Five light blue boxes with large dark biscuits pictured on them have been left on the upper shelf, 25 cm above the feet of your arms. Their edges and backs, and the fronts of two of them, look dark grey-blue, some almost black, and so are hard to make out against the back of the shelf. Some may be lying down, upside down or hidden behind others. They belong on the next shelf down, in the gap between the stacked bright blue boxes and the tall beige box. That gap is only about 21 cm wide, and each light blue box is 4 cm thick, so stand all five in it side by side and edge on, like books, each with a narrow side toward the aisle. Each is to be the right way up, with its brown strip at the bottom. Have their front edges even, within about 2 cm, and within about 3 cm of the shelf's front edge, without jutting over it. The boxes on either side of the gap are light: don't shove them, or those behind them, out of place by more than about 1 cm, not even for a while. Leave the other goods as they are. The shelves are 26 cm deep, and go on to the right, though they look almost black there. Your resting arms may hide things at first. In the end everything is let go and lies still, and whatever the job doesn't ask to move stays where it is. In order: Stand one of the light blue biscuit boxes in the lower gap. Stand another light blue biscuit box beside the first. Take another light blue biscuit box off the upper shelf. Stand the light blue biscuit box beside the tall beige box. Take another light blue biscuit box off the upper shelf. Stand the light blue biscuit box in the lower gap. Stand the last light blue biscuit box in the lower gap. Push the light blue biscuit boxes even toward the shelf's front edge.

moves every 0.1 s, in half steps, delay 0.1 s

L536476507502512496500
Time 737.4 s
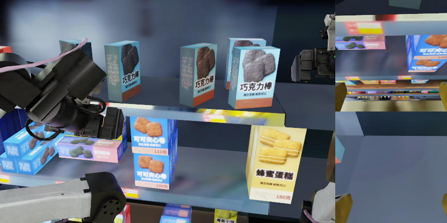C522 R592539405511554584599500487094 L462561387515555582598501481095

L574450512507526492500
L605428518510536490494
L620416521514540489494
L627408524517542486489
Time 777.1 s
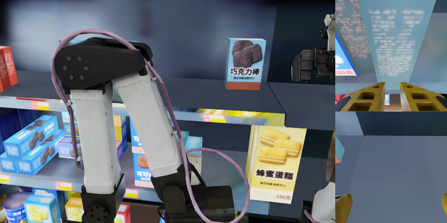C522 R592540405511554584599500487094 L516606392519536591598498480015

L497496500
L497496503
L498496501
hold
hold
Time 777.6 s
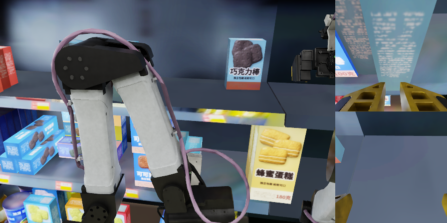C522 R592540405511554584599500487094 L516606392519535592598499480015

hold
hold
hold
L514498504499504498500
L527494511497506497500
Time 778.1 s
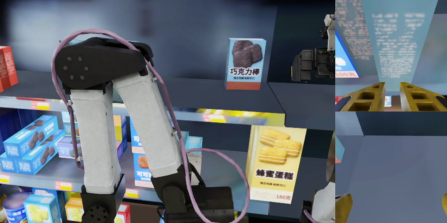C522 R592540405511554584599500487094 L516606392519535592598501480015

L527496517495506494500
L523496522492504491500
L517502517492504491500
L514504514494504492500
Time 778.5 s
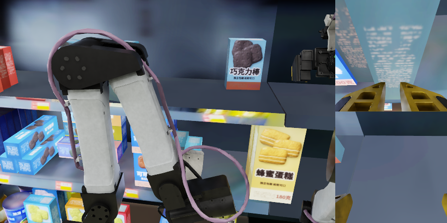C522 R592540405511554584599500487094 L516605395519534592598502479015

L516504510494504492500
L515502509494504492500
L513504510493502495500
L510504510493502495500
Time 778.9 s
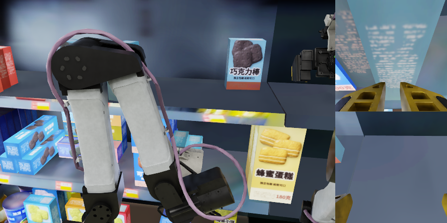C522 R592540405511554584599500487094 L517605397519534592598502479015

L504498499495498494500
L498494488498496491500
L500492477497496493500
L504488476498498491500
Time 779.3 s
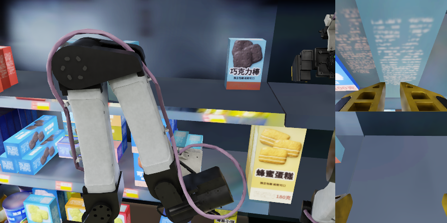C522 R592540405511554584599500487094 L516606397518535592598504480015

L517468476496510501500
L524454476493520511500
L530428476494528515500
L533418474495534522500
